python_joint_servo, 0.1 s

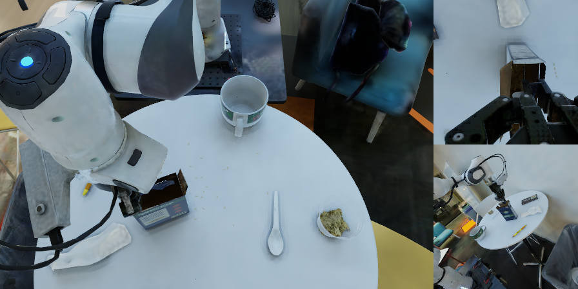R joints -26 17 19 -91 -5 107 -121, 638 -111 182, 0 0 -100, -92 -39 0, 13. Camera 814 39 725, -45 0 -89, 0 100 0
arm.servo_j([-0.454, 0.296, 0.325, -1.583, -0.085, 1.862, -2.114])
arm.gripper.move(0.013)

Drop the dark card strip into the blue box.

arm.servo_j([-0.450, 0.305, 0.323, -1.574, -0.087, 1.861, -2.113])
arm.gripper.move(0.000)
